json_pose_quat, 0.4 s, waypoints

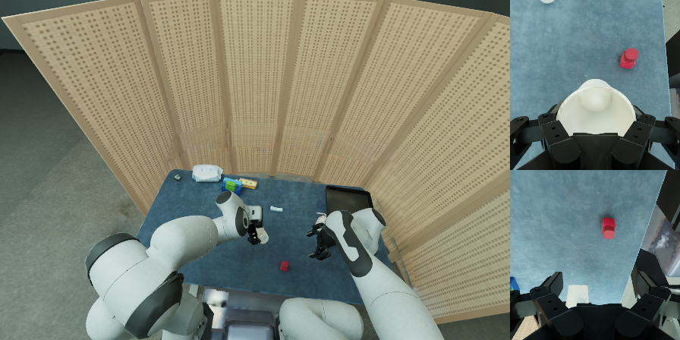R 281 -265 247, 0 52 -85, -100 0 0, 85. L 342 -42 187, 0 -45 -89, -100 -4 2, 65. Camera -104 -22 1148, 66 2 -75, 7 -100 3
{"right": {"position": [0.281, -0.265, 0.247], "rotation": [0.192, -0.681, 0.680, 0.193], "gripper": 0.085}, "left": {"position": [0.342, -0.042, 0.187], "rotation": [0.169, 0.701, -0.674, 0.162], "gripper": 0.065}}

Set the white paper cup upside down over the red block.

{"right": {"position": [0.264, -0.249, 0.212], "rotation": [0.269, -0.658, 0.651, 0.268]}, "left": {"position": [0.288, -0.095, 0.195], "rotation": [0.248, 0.668, -0.655, 0.252]}}
